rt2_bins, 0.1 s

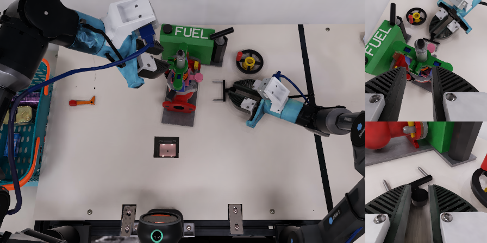R 406 -164 16, 50 78 -37, 85 -53 2, 20. L 387 37 232, 19 -63 -75, -95 -31 1, 31. Camera 106 -15 709, 28 1 -96, 0 -100 -1

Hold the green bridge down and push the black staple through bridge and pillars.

0 128 126 132 128 128 128 255 128 128 128 128 128 128 171
